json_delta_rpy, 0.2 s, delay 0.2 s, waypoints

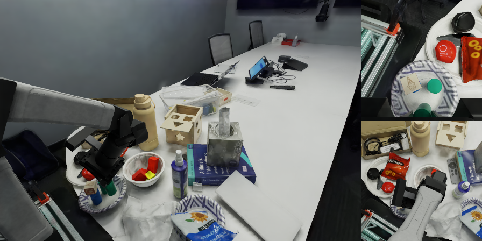R 214 90 99, -24 56 -79, 93 37 -2, 27. Camera 60 -347 558, 65 55 -52, 63 -78 -3

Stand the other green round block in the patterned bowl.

{"arm": {"position": {"x": -0.4, "y": 1.9, "z": 0.4}, "rotation": {"roll": 0.3, "pitch": 0.6, "yaw": -1.0}, "grip": 0.22}}
